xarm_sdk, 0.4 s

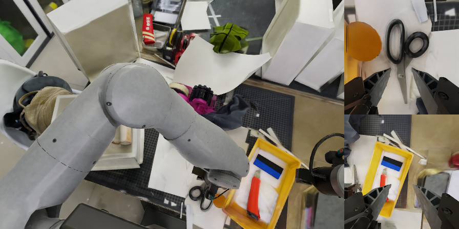R 314 -374 165, 14 1 -99, 5 -100 0, 49. L 260 -126 16, 0 0 -100, 2 100 0, 47. Camera 103 -37 787, 42 14 -90, 32 -95 0
right.set_servo_cartesian([313.8, -373.8, 164.6, -179.8, -8.3, 2.9])
right.set_gripper_position(509)
left.set_servo_cartesian([260.2, -126.0, 16.2, 179.8, 0.0, 178.9])
left.set_gripper_position(479)

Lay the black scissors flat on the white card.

right.set_servo_cartesian([313.8, -373.8, 164.6, -179.8, -8.3, 3.0])
right.set_gripper_position(516)
left.set_servo_cartesian([255.1, -120.7, 24.6, 180.3, 0.0, 179.1])
left.set_gripper_position(0)
